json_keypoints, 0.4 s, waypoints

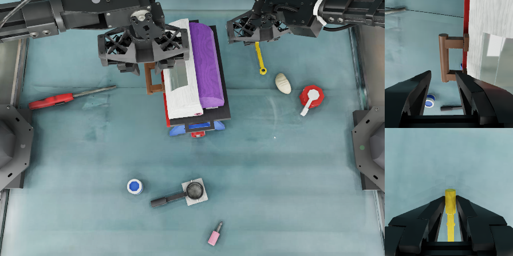R 276 -151 46, 27 -1 -96, 16 -99 5, 11. L 125 91 186, 1 6 -100, 12 -99 -6, 28. Camera -155 2 783, 26 0 -97, 1 -100 0
{"right": {"points": [243.5, -150.6, 162.1, 273.0, -136.2, 45.6, 278.1, -166.6, 47.2]}, "left": {"points": [124.3, 84.2, 305.5, 128.1, 67.2, 184.3, 122.2, 115.1, 187.1]}}

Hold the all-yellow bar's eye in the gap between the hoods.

{"right": {"points": [223.5, -171.0, 194.5, 245.3, -161.2, 76.5, 257.0, -177.2, 79.0]}, "left": {"points": [124.4, 84.1, 305.2, 128.2, 66.5, 184.0, 122.0, 116.0, 186.9]}}
